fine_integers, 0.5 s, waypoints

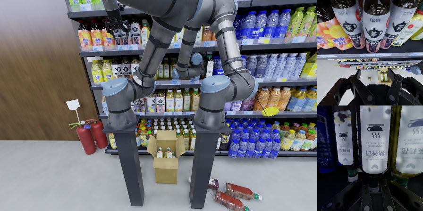R 685 -282 162, 98 -17 1, 17 98 0, 31. L 376 287 310, 49 -1 -87, -1 -100 0, 88. Camera -561 -11 256, 90 6 -43, 5 -100 -4
68530,-28234,16196,1374,15523,-1368,3107,37591,28723,31013,30341,-194,8011,8759

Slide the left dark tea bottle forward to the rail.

58920,-27956,17021,2062,14863,-2215,1534,37592,28723,31015,30341,-194,8012,8760
